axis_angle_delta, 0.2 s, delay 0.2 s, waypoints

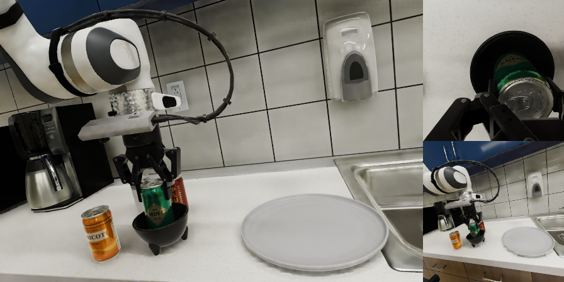R 393 46 110, -2 1 -100, -11 99 1, 58. Camera -40 -265 293, 92 35 -17, 32 -93 -19

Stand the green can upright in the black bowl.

position: 0.0 -0.2 -1.1; rotation: -0.43 -0.79 0.45 1.4; gripper: 1.8
